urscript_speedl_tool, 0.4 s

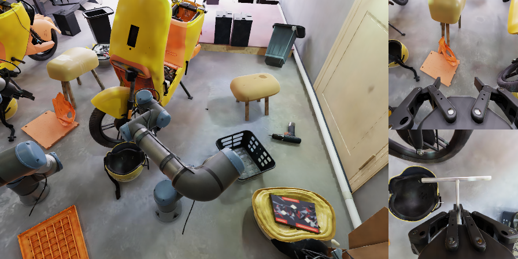R -231 937 817, -1 99 12, 89 -5 46, 10. L -960 798 969, 5 88 48, 100 -1 -9, 88. Camera 1210, 0 74 67, 100 0 0

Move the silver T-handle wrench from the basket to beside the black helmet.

speedl(in_tool([0.049, -0.271, -0.018, 0.04, 0.12, 0.02]), a=5) # right
rq_move(255) # right
speedl(in_tool([0.000, 0.000, 0.000, 0.00, 0.00, 0.00]), a=5) # left
rq_move(0) # left
